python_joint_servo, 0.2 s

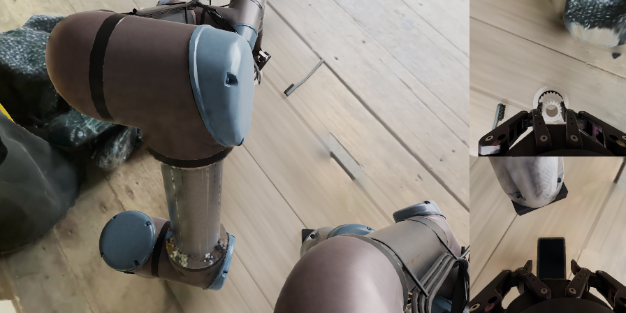R joints -158 -66 -159 -49 95 45, -40 -437 17, 4 9 -99, 92 -40 0, 87. L joints -99 -113 -107 -51 91 23, 540 9 52, 0 0 -100, 51 86 0, 43. Camera -43 -3 859, 34 4 -94, 6 -100 -2
right.servo_j([-2.765, -1.160, -2.779, -0.851, 1.652, 0.790])
right.gripper.move(0.087)
left.servo_j([-1.721, -1.968, -1.865, -0.884, 1.582, 0.397])
left.gripper.move(0.043)

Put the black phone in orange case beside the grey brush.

right.servo_j([-2.765, -1.191, -2.793, -0.807, 1.652, 0.790])
right.gripper.move(0.083)
left.servo_j([-1.720, -1.983, -1.869, -0.870, 1.581, 0.398])
left.gripper.move(0.010)
